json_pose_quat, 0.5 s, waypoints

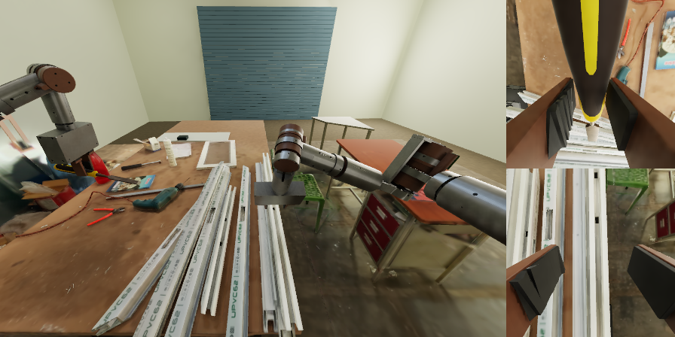R 611 -80 190, 51 -3 -86, -2 -100 2, 59. L 654 569 314, -1 12 -99, 99 13 1, 26. Base. Camera 145 0 607, 87 0 -50, -1 -100 0
{"right": {"position": [0.611, -0.080, 0.190], "rotation": [0.012, 0.965, -0.007, 0.263], "gripper": 0.059}, "left": {"position": [0.654, 0.569, 0.314], "rotation": [0.042, -0.659, -0.750, -0.043], "gripper": 0.026}, "base": [0.000, 0.000, 0.000]}

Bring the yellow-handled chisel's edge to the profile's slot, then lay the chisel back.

{"right": {"position": [0.611, -0.082, 0.190], "rotation": [0.011, 0.965, -0.005, 0.261], "gripper": 0.057}, "left": {"position": [0.659, 0.544, 0.329], "gripper": 0.000}, "base": [0.000, 0.000, -0.003]}
